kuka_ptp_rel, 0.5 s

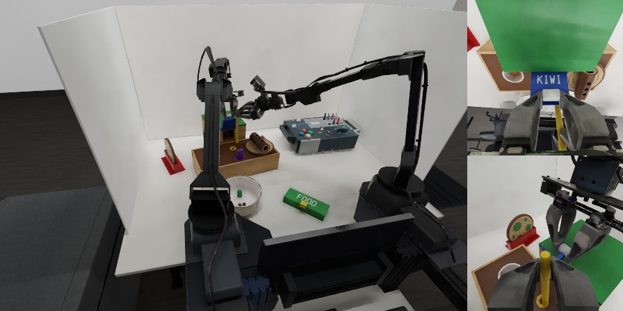R joints 38 17 13 -78 -19 68, 416 127 258, 45 79 -42, 87 -50 -1, 11. L joints -14 44 -48 -8 111 -24, 468 154 229, -32 -5 -95, 13 -99 1, 23. Camera -402 323 664, 79 -17 -59, -21 -98 0

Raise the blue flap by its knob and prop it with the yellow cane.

R: PTP_REL {A1 0.66, A2 2.15, A3 -2.13, A4 0.72, A5 0.53, A6 -0.42}
R: GRIP(0.0)
L: GRIP(12.6)
